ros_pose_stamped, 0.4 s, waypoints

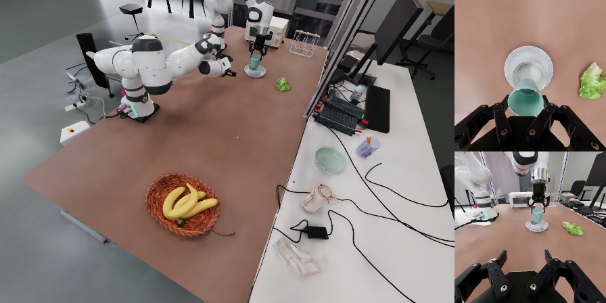R 379 -36 165, 4 89 -46, 100 -4 1, 89. L 462 294 136, -1 -17 -98, 100 -5 0, 78. Camera 866 -1153 875, -22 55 -80, 90 44 5
right_pose: {position: {x: 0.3789, y: -0.0365, z: 0.1649}, orientation: {x: -0.617, y: -0.592, z: -0.377, w: 0.356}}
right_gripper: {position: 0.0892}
left_pose: {position: {x: 0.4623, y: 0.2942, z: 0.1358}, orientation: {x: 0.721, y: 0.687, z: -0.065, w: 0.059}}
left_gripper: {position: 0.0780}

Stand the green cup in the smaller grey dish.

right_pose: {position: {x: 0.3790, y: -0.0366, z: 0.1648}, orientation: {x: -0.617, y: -0.593, z: -0.376, w: 0.356}}
right_gripper: {position: 0.0886}
left_pose: {position: {x: 0.4661, y: 0.3113, z: 0.1350}, orientation: {x: 0.722, y: 0.686, z: -0.065, w: 0.057}}
left_gripper: {position: 0.0375}
